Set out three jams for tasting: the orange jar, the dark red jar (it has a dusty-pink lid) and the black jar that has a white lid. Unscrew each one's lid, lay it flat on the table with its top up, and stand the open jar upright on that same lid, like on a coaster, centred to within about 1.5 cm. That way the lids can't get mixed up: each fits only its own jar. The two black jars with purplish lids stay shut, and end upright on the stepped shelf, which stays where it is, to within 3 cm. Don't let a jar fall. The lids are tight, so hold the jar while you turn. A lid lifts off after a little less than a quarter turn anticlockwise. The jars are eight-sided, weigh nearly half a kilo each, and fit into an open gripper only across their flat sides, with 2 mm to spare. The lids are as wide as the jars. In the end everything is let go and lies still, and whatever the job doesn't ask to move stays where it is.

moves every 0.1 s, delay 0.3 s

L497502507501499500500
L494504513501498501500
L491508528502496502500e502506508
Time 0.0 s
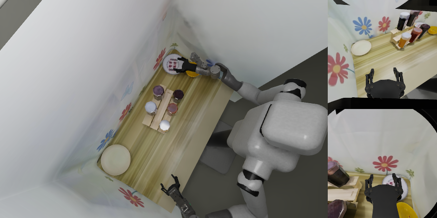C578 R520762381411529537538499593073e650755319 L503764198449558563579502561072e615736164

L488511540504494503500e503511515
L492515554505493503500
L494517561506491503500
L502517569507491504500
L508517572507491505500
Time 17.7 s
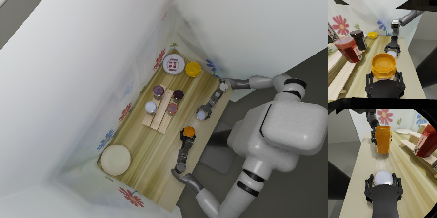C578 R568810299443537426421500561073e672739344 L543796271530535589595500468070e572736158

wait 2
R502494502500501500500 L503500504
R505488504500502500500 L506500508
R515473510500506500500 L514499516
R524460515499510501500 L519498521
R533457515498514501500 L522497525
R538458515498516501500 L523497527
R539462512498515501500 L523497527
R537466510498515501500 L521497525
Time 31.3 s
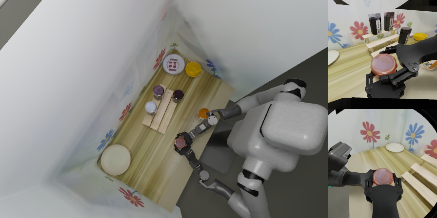C578 R524782250424537447443500582073e650756316 L525794252448534578583500555070e615730158

hold
R500500500500500500460
R500500500500500500460
R500500500500500500460
R500500500500500500460
R500500500500500500460
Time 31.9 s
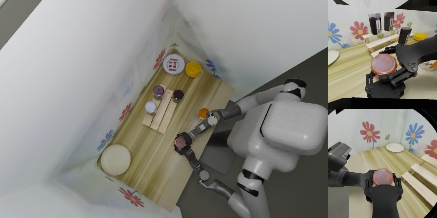C578 R524782250424537447443500582071e649756316 L525794252448534578583500555070e615730158

R500500500500496500490 L500500501500503500490
R500500500500493500490 L501500501500507500490
R500500500500487500490 L501500501500514500490
R501499500500481500490 L501501501500519500490
R500498501500477500490 L500500501500523501490
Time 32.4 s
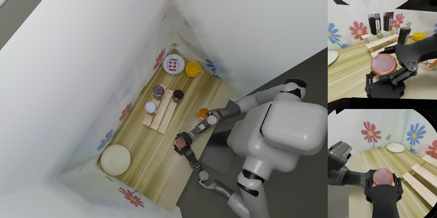C578 R524782249426537445440500580071e647755318 L525794252450535580585500553070e613730157

R499498500500475500490 L499500501500526501490
R498498500501474501490 L498500500500526501490
R498498501501474501490 L497500500500526501490
R498498501501477500490 L497500500499523501490
R496498502501480501490 L495500500499520501490
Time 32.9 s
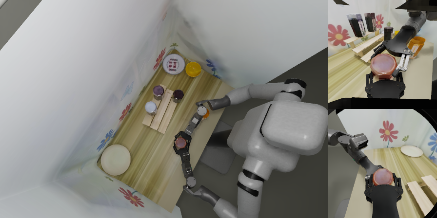C578 R526782249453537420414501551071e632751329 L527794253485534593599499516070e595730152

R497499501500485501490 L496501500500514500490
R496500501500491500490 L496501500500509500490
R498493501500496499490e486488508 L498501500500504500490
R498485501e493490514 L497501500
R500483501 Le491492496
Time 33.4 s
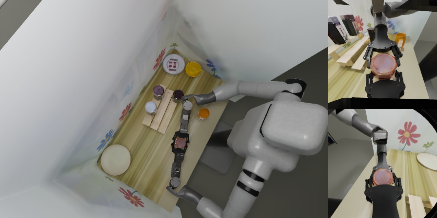C578 R526782248485537408401500516071e612744332 L527794253519534592598500479070e575732154

R500482501 Le490491495
R500488500 L500502498
R499495500
hold
hold
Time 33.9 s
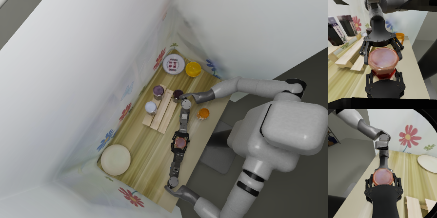C578 R526775249487537408401501514071e609740335 L527794253522534591597501477070e572731154

hold
hold
hold
hold
hold
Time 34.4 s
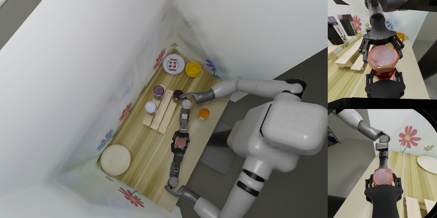C578 R526775249487537408401500514071e610741336 L527794252521534591597500477070e572730154

R500500500500505500490 L495500496500499500490
R500500500500510500490 L491500493500497500490
R506501500500519500490 L485500487499495500490
R509501500500526500490 L481500482500493500490
R522501498499528500490 L481501482500493500490
R529501497499529500490 L484501485499494500490e497492495
R536515495499526499490 L491500491499497500490e495492496
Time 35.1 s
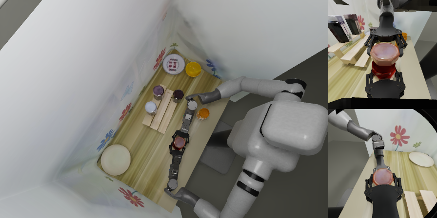C578 R524774250466538414407500537071e621745336 L522794249517534593598500482070e571729153

R538528495498522499490 L498501496
R538545495498513498490 L501502499
R537555494499505498490
R527562498
R521560498
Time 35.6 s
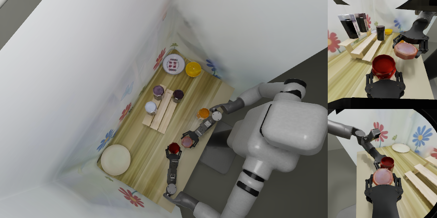C578 R537782250430537439434499575071e653752329 L516794244510535593599500489070e571727152

R511548500
R506538499 Le496495498
R501522499 Le495495498
R500512500
R500505499
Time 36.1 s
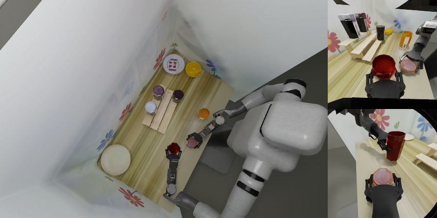C578 R547808249429537441436500577071e659752325 L516794244510535593599500489070e571727152

R501505499
R501502499
hold
hold
hold
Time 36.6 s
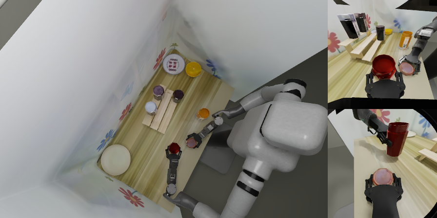C578 R547813249429538441436500577071e658753323 L517794244511535593599500489070e570726151

hold
R500501500500500500514
hold
hold
R500501500
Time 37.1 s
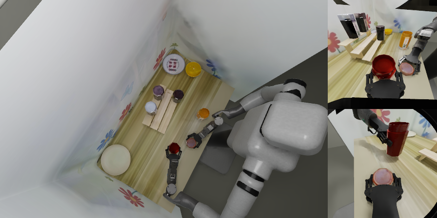C578 R547813249429538441436500577071e658753323 L517794244511535593599500489070e569726151

R500502500500503500500
R500503500500505500500
R502503499500506500500
R501503500500507500500
R501502499499506499500
R502501500499504499500
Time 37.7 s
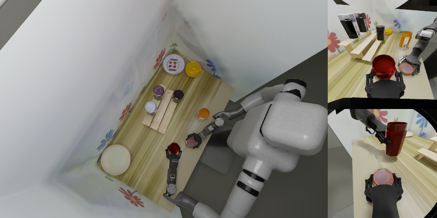C578 R546814249426537445440499580072e659753322 L516794244511535593599500489070e569726151

R502498500
R502496500
R501493501
R500493501
R500493501
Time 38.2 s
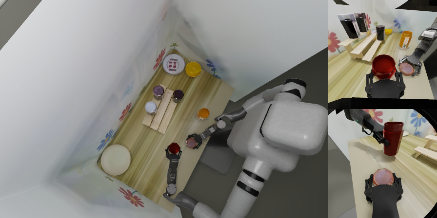C578 R547813249422537450446500584073e661753319 L516794244511535593599500489070e569726151

R501494501
R501497501
hold
hold
hold
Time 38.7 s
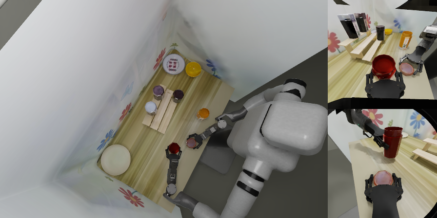C578 R547810249422537450446500584073e662753320 L516794244511535593599500489070e570726151

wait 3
R503493502 L505500501
R507486504 L510500502
R518470511499499502500 L520500504500502500490
R527458518498499503500 L525499506
R532459520498499503500 L527499506500502500490
R532463520498499503500 L528500506500503500490
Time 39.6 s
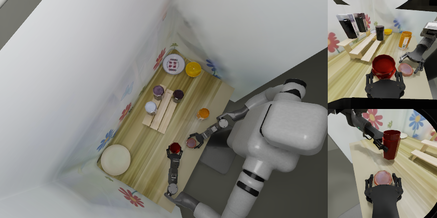C578 R549805251422537450446500584073e666751323 L519794245510535593599500489070e571725150

R525473516498499502500 L522500504
R518481511499499502500 L516499503
R509490505 L508500502
R503498501 L503500501
hold
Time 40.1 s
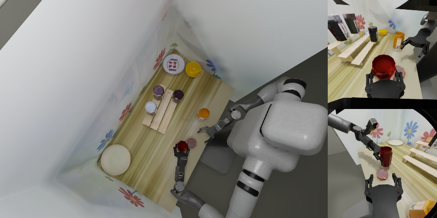C578 R563788260421532447445500583073e680741335 L531794247513535593599500486070e574722148

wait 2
L509500502
L516500504
L528499507
L536499509
L537501509
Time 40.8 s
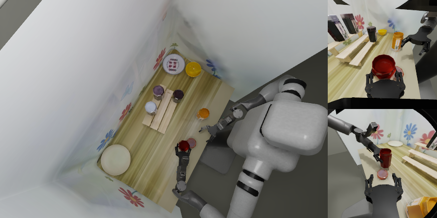C578 R564786261421531447444500583073e681739336 L534794248513535593599501486070e576721147

L533502508
L520504505
L510506502
L502506501
L501505501
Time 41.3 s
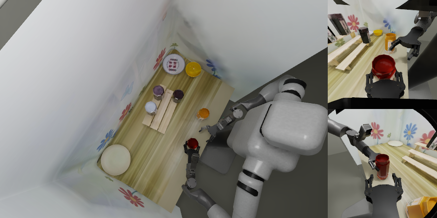C578 R564786261421531447444500583073e681739336 L548795251513535593599501486070e582719145

L501503500
hold
hold
hold
hold
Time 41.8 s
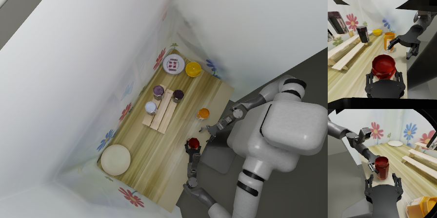C578 R564786261421531447444500583073e681739336 L550797252513535593599500486070e583721146

L501500500500501499514
hold
hold
hold
hold
hold
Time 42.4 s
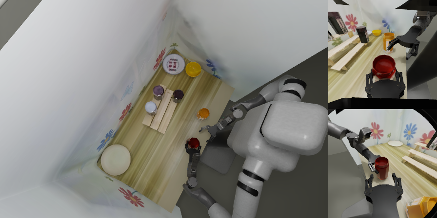C578 R564786261421531447444500583073e681739336 L550797252514534593599500485071e583721146

L500500498
L499499496
L499498492
L498496489
L498495485
L498494482
L495492478
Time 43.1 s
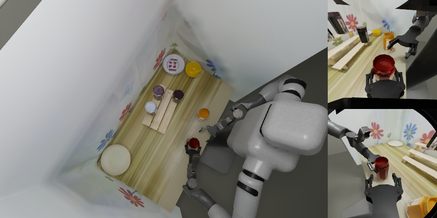C578 R564786261421531447444500583073e681739336 L550796250514534593599500485071e582719145

L492491476500499500500
L479489481500497501500
L470487487499495500500
L458485499499493500500
L453484509499492500500e493507503
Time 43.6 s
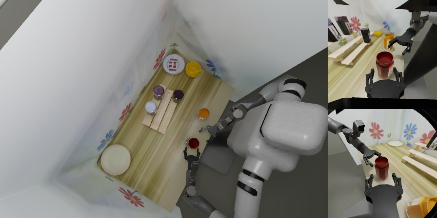C578 R564786261421531447444500583073e681739336 L545791241513534593599500487071e581712142

L446480520500491501500e492514506
L444477527501490501500
L444475536501489502500
L447475542501489502500
L453474550501489501500
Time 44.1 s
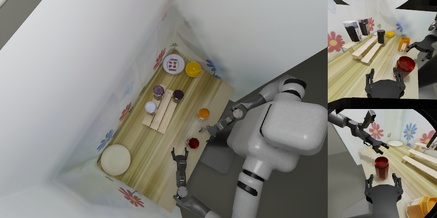C578 R564786261421531447444500583073e681739336 L522783244499535594600499502071e576713143

L456474554501489501500
L464474557502491501500e483540533
L468476558502492501500e483541539
L474480556503493501500
L478484551502494501500
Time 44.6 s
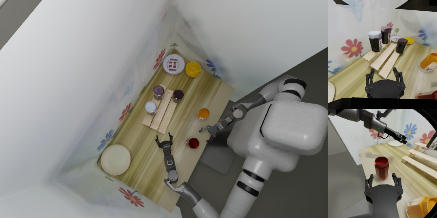C578 R564786261421531447444500583073e681739336 L496773267478536591597500524071e566725152

L487492536501497500500
L493494523501499500500
L496499509
L499500504
hold
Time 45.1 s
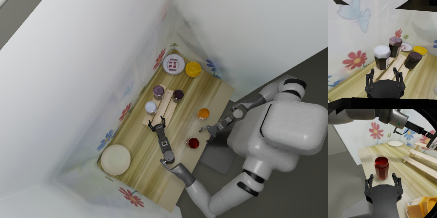C578 R564786261421531447444500583073e681739336 L485766289468534588594500534071e559740169

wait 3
L498503504
L496504509
L495505514
L494506516
L494506515
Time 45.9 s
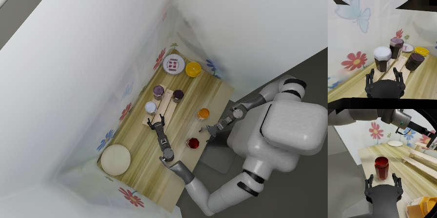C578 R564786261421531447444500583073e681739336 L484767292468534588594500534071e557741172

L495504514
L496503512
L496503510
L497502508
L498502508
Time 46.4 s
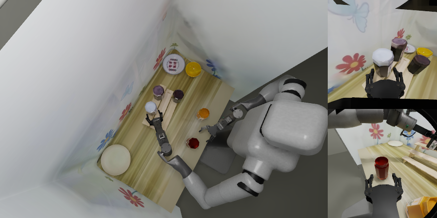C578 R564786261421531447444500583073e681739336 L482770299468535588594500534071e555743179

L498502508
L497502508
L497502508
L497503509
L498502508
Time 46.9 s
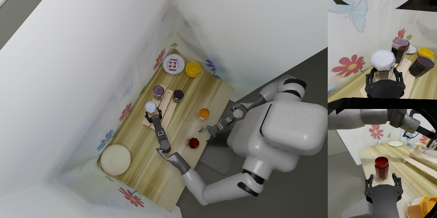C578 R564786261421531447444500583073e681739336 L480771303468535588594500534071e553745183

L498502506
L499501503
hold
hold
hold
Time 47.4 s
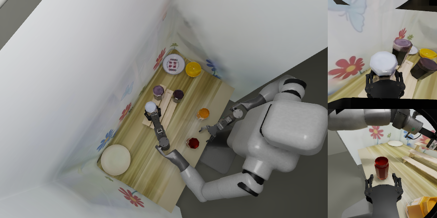C578 R564786261421531447444500583073e681739336 L479773307468535588594500534071e552745187

L500499501500501500460
L500499501500501500460
L500499500500500500460
L500499500500500500460
L500499500500500500460
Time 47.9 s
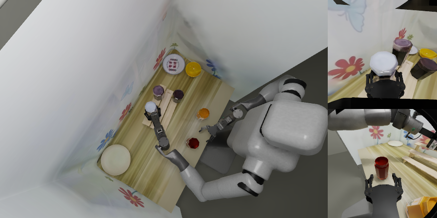C578 R564786261421531447444500583073e681739336 L479773307468535588594500534070e552745187

L501496500
L502493500
R500499500 L503488494
R499499500 L504483489
R493490500498501503500 L507486479
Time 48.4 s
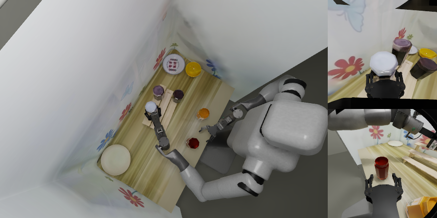C578 R564786261421531447444500583073e681739336 L479773307469535588594500534070e552745186

R486481500496502506500 L511491473
R476473500495504508500 L520496462501498501490
R470469500494504509500 L529497456501496501490
R465470497495503508500 L536505452500495500490
R462474495497503506500 L539508452500494500490e551484459
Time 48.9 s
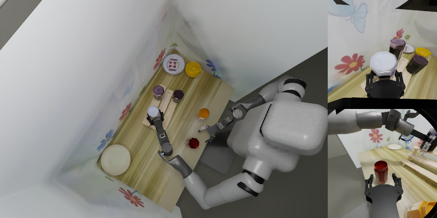C578 R561781260418524448446500584073e680740335 L484768297468535588594500534070e557742176

R461482492499502502500 L539517451500493500490e555482465
R461490489501500499500 L538524449501493500490
R463499486503498495500 L534534447500493499490
R464506484505497492500 L531539446499492499490
R469511484506496491500 L524541450499493499490
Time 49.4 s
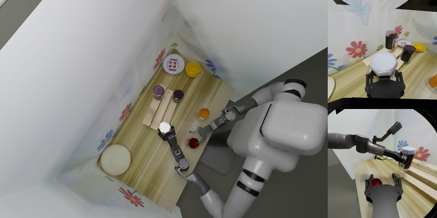C578 R543770258414515451450500587073e670748328 L502773273459534585590500544070e579735156

R474514485507496490500 L520541454499494499490
R481512489506497492500 L512530466500495500490e524498503
R487507492504498495500 L508522477500497499490e518502505
R494504496502499497500 L502508490
R498500498 L499501497
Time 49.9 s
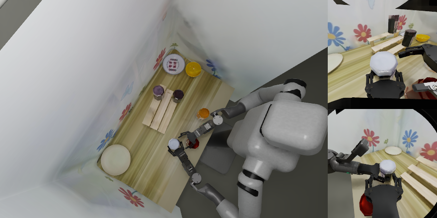C578 R528776250421534449446500584073e653754322 L515792248450535579585500553070e597725149

L498497500
L498497500
L498497500
L498498500
L499498500
hold
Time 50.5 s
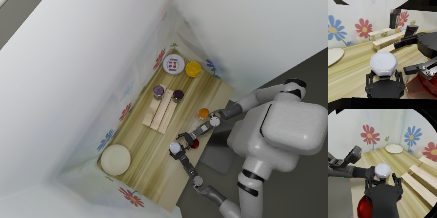C578 R525777249423538449445500583073e648755321 L517796244449535578583500555070e601725150

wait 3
R496502498500499500500
R491504495
R489504494
R489504493
R491504495
R493503496
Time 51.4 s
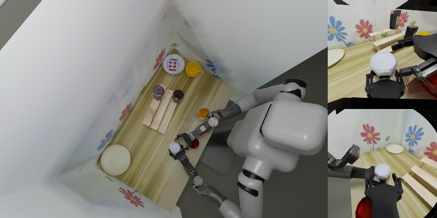C578 R523778247423538448444501583073e645755320 L516796244448535578583500555070e601725150

R493503496
R493503496
R492503496e489499502
R491503495e488499502
R492503494
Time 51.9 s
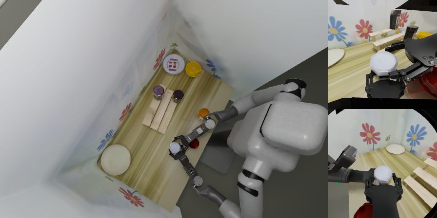C578 R519780244424538448444501583073e641755317 L516796244448535578583500555070e601725150

R493503495
R496502497
hold
hold
hold
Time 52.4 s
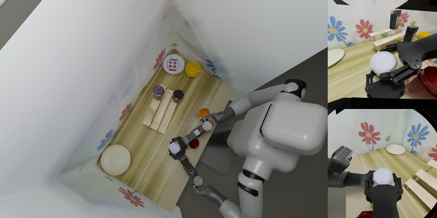C578 R515782242423538448444500583073e637755317 L516796244448535578583500555070e601725150

R500499500500499501460
R500499500500499501460
R500499500500500500460
R500499500500500500460
R500499500500500500460
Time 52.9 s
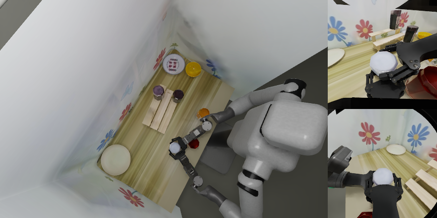C578 R515782242424538448444500583072e636755317 L516796244448535578583500555070e601725150

R500499500500496500490 L500501501500503500490
R500499500500493500490 L500501501500507500490
R500499499500487500490 L500500500500514501490
R500498498499481501490 L501500500500519501490
R500497499500477501490 L500499500499523501490
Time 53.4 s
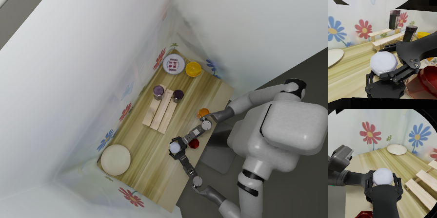C578 R515782242426538445441500581072e634754319 L516796244451534580585499553070e599725149

R500498499500474500490 L500499501499526500490
R499497500500474501490 L498499501500526501490
R498497500501474501490 L497499500500526501490e461511512
R497497500501477501490e453474503 L497500500500523501490
R495496501501480501490 L494498500501520501490
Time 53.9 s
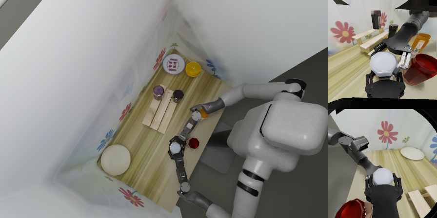C578 R517782241453537420414501551072e621748328 L518796245485535593599499516070e583724148

R496499501501485501490 L496499501500514500490
R494498501500491500490 L494499501500508500490
R497492500500496500490 L497500500500504500490
R497485500 L497500500e489492498
R499481500 Le489489496
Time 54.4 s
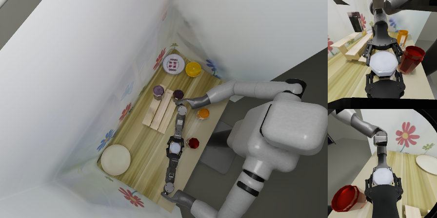C578 R518782241485537409401500517072e601738329 L518796245520535592598500479070e567729154

R498479499e498493512
R498487500e497493509
R499498502 L497499500
hold
hold
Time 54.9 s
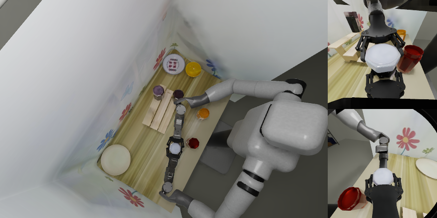C578 R517775241486537408401500515072e599735330 L518796245522535591597500476070e564727154

hold
hold
hold
hold
R502500508500502499490 L498500497
